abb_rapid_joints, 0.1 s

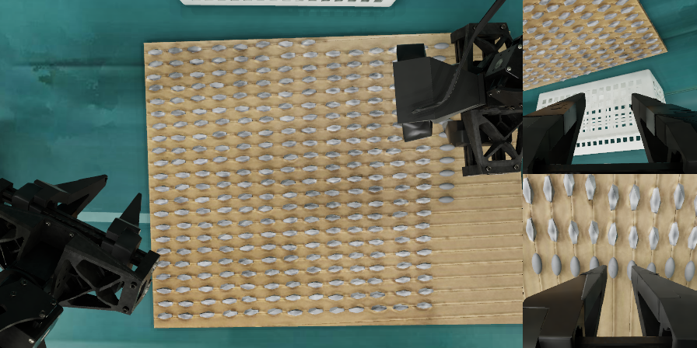R joints -22 -4 44 8 40 -33, 99 -186 44, -2 17 -98, 100 7 -1, 12. L joints -23 -12 35 35 70 79, -4 170 162, 49 -23 -84, 42 91 0, 29. Camera -5 10 686, 5 3 -100, 1 -100 -3
T_ROB_R: MoveAbsJ [-22.4,-3.6,44.4,7.8,40.4,-32.5], vmax, fine, tool0;
T_ROB_R: g_MoveTo 11.9;
T_ROB_L: MoveAbsJ [-22.8,-12.1,34.8,35.2,70.2,78.9], vmax, fine, tool0;
T_ROB_L: g_MoveTo 28.9;

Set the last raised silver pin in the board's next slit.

T_ROB_R: MoveAbsJ [-30.3,-2.4,44.2,13.4,37.3,-44.0], vmax, fine, tool0;
T_ROB_R: g_MoveTo 12.9;
T_ROB_L: MoveAbsJ [-23.1,-11.9,35.1,35.3,70.1,78.8], vmax, fine, tool0;
T_ROB_L: g_MoveTo 27.8;
